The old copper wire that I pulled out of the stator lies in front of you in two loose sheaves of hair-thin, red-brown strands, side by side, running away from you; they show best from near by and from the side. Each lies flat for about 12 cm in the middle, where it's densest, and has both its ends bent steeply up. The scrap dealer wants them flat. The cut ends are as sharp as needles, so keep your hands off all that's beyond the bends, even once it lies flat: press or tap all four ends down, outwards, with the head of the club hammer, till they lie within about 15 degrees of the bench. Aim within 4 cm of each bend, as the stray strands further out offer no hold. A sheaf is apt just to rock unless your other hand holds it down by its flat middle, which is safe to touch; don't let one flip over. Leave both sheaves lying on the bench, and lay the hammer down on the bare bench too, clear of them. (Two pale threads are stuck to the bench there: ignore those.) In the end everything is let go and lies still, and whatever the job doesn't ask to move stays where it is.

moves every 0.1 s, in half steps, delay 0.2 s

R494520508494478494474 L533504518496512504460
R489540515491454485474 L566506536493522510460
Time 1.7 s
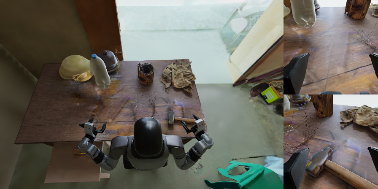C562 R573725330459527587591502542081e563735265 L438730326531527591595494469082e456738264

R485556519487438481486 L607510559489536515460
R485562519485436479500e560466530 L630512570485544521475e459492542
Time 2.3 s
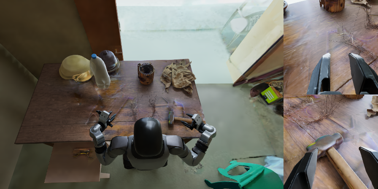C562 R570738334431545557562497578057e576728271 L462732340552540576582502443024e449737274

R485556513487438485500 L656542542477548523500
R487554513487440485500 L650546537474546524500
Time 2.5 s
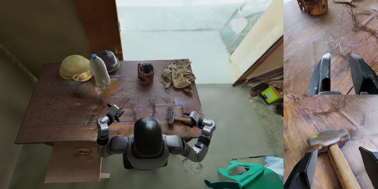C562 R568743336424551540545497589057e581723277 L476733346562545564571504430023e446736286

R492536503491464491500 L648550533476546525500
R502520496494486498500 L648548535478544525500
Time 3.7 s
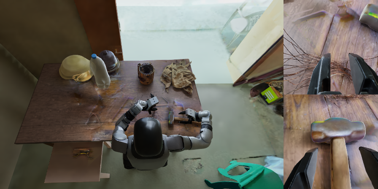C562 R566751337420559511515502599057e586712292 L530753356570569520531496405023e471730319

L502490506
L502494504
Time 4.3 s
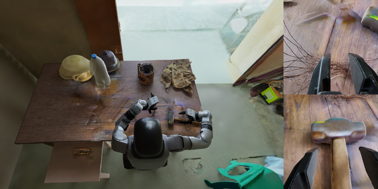C562 R566751337420559511515502599057e586711292 L530752357569569522531499405023e471730320

R498522504500498500500
R496546508
R498554504
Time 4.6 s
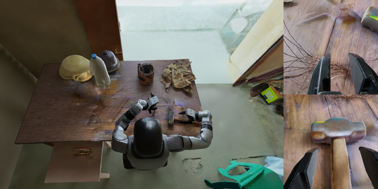C562 R566751337420559511515502599057e586711292 L530752357569569522531499405023e471730320

R502550496496498496500
R504540494496498496500
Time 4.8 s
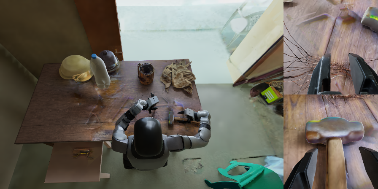C562 R565755339419558512515500599057e585715295 L531751357569569522531499405023e471730320

R502538494
R500528492496498498460
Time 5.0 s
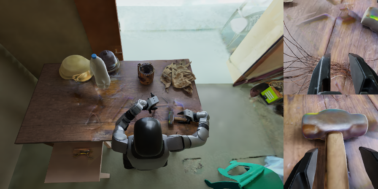C562 R565758339419558512515500599057e583717296 L531751357569569522531499405023e471730320

R498514494498498500460
R496512494496500502460
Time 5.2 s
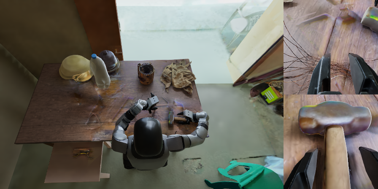C562 R566761339420559511514500599049e582718299 L531751357569569522531499405023e471730320

R496510496496502502472
R496510496496502502472
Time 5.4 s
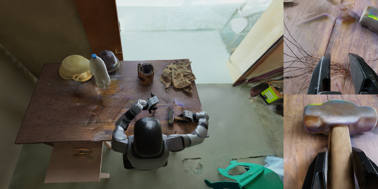C562 R566761338420560510511499599029e582718300 L531751357569569522531499405023e471730320

R496510496496502502472
R496512496494504502490
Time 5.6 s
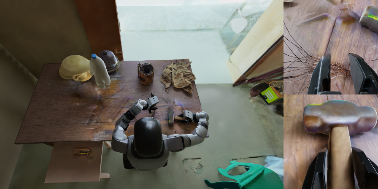C562 R566761339420560510511499599029e582717300 L531751357569569521531499405023e471730320

R496512496494504502490
R496512496496504502490
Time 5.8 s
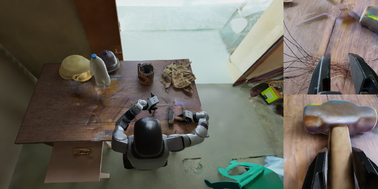C562 R566761339420560510511499599029e582717300 L531751357569569521531499405023e471730320

R496510496
R496510496
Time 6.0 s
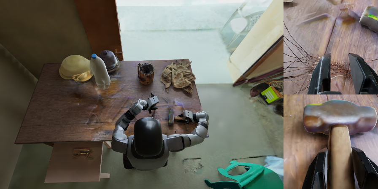C562 R566761339420560510511499599029e582717300 L531751357569569522531499405023e471730320

R496512496494502502490
R496512496494502502490
R496512496494502502490
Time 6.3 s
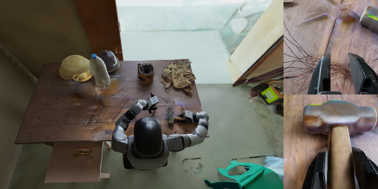C562 R566761339420560510511498599029e582717300 L531751357569569522531499405023e471730320

R494510496
R494510496
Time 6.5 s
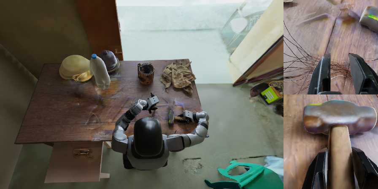C562 R566761339420560510511499599029e582717300 L531751357569569522531499405023e471730320

R494480496 L498526500
R496448496496504502490 L498554500
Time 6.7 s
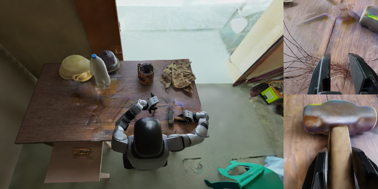C562 R566761339420560510511499599029e582717300 L531751357569569522531499405023e471730320

R483424521496506502490 L498560498
R462408562506508504490 L498550498
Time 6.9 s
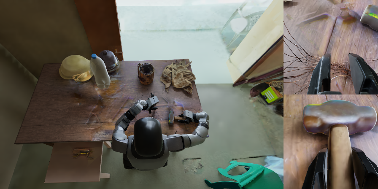C562 R567760337422561510514502599029e583715298 L530754357570568522531498405023e471730319

R445424617510520505490 L502540498
R438446634506524500490 L500540498
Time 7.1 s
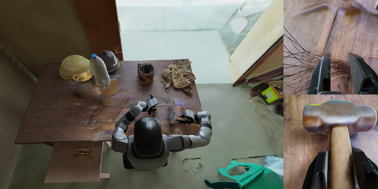C562 R567757336423563506513507599029e586711295 L530758357569569522531498405023e471732317

R437464642504528496490 L500528496
R443472639500530494490 L498518494
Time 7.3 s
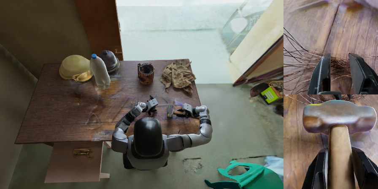C562 R561749348423562514521503598029e586707299 L530762358570568522531499405023e471733316

R455476613500524496490 L497518492
R468474596504522496490 L497516492
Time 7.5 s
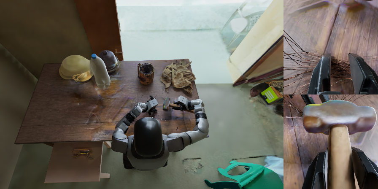C562 R557748358425564520528503596029e584708304 L531762358571567523530500405023e471733316

R487476555506512496490 L495518492
R490476531508504500490 L495516492
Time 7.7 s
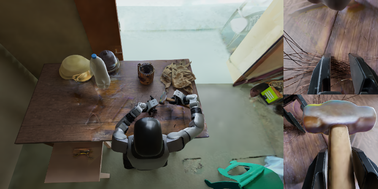C562 R552747370429566525537504593029e579708313 L531762358571567523530500405023e471733316

R489472517510496503490 L495516490
R487468517512496505490 L495516490
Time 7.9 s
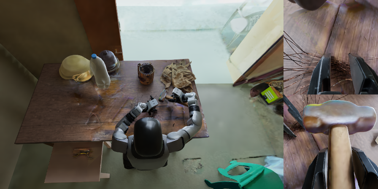C562 R552748373432568528541504591029e577708315 L531762358571567523530500405023e471733316

R483466517512494505490 L495516492
R483464517512494505490 L495516492
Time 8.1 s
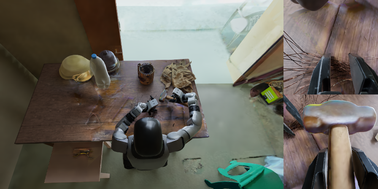C562 R553749373433569528543505590029e577708315 L531762358571567523530501405023e471733316

R485468515512494505490 L495516492
R489480509508496504490 L495516492
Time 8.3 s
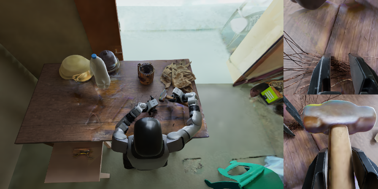C562 R552747374433568528542504591029e577708316 L531762358571567523530501405023e471733316

R494490504 L495516492
R498496504 L495516492
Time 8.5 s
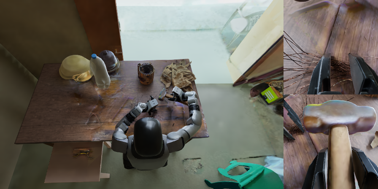C562 R551745375431567529540502591029e577707316 L531762358571567523530501405023e471733316

R500496504 L495516492
L495516492
